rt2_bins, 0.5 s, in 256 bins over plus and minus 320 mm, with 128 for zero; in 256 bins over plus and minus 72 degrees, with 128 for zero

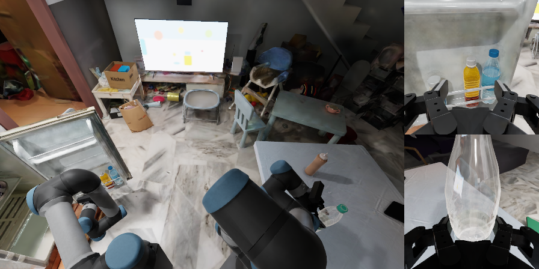R 162 -524 918, -49 -70 -52, -82 58 1, 56. L 390 703 543, 88 32 -35, 35 -94 2, 68. Camera -115 -9 1678, 69 2 -72, 5 -100 3

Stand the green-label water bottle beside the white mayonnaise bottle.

0 130 129 128 129 128 130 205 128 128 128 128 128 128 52
